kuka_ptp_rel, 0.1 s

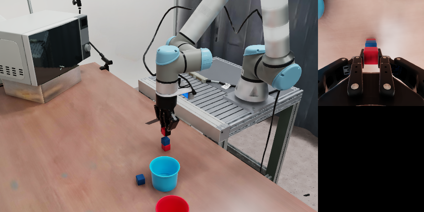R joints -15 -72 122 -140 -90 170, 500 1 88, 0 0 -100, -11 -99 0, 27. Camera 1054 710 713, -51 -70 -50, -81 59 0

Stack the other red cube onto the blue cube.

PTP_REL {A1 0.01, A2 0.70, A3 0.22, A4 -0.93, A5 0.00, A6 0.01}
GRIP(0.0)
